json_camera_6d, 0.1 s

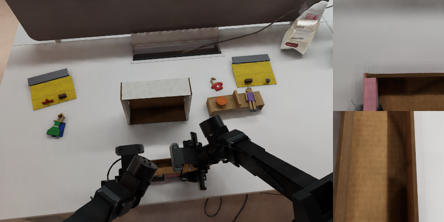R 44 176 757, -63 43 64, -9 -86 50, 53. L -94 187 733, -3 -5 100, 100 -8 3, 9. Camera 756, 0 -50 -87
{"right": {"position": [0.044, 0.176, 0.757], "rotation": [-0.768, -0.259, -0.586, -0.087, -0.864, 0.495], "gripper": 0.053}, "left": {"position": [-0.094, 0.187, 0.733], "rotation": [-0.075, -0.996, -0.052, 0.997, -0.076, 0.031], "gripper": 0.009}}

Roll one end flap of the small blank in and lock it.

{"right": {"position": [0.040, 0.179, 0.755], "rotation": [-0.760, -0.243, -0.603, -0.114, -0.863, 0.492], "gripper": 0.012}, "left": {"position": [-0.095, 0.187, 0.732], "rotation": [-0.074, -0.996, -0.051, 0.997, -0.076, 0.033], "gripper": 0.000}}
